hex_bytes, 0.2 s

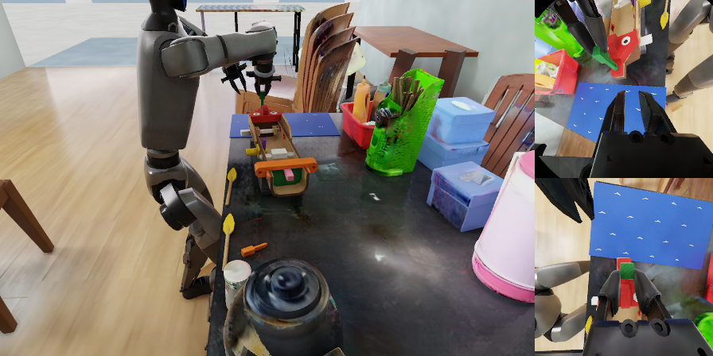R -16 353 1070, -7 91 42, 99 0 17, 17. L -88 365 1140, 41 66 -63, -91 38 -19, 18. Camera 519, 0 54 84, 100 0 0

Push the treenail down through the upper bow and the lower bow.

7EC7F8822800800800FFF800800800800800800C96
